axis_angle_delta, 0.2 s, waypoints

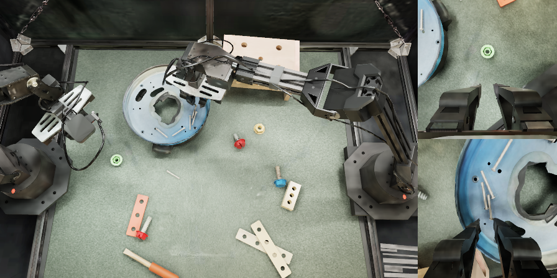R 196 30 76, 0 -3 -100, 39 92 -3, 17. L 92 306 117, -17 -21 -96, -79 61 0, 15. Camera -181 -7 887, 32 0 -95, 2 -100 0

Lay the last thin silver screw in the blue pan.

right position: -1.9 0.9 2.7; rotation: 0.15 -0.22 0.96 9.4; gripper: 1.6
left position: 0.0 0.0 0.0; gripper: 1.6
